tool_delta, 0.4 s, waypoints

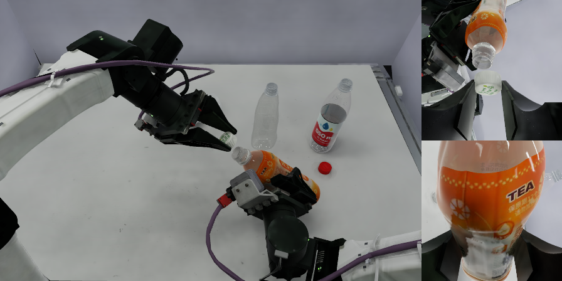R 144 563 353, -1 5 100, 66 -75 5, 53. L 21 445 361, 69 72 -8, 37 -26 89, 29. Camera 709, 0 78 63, 100 0 0

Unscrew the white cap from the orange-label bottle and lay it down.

R501501501500500500460 L498501491501497496471
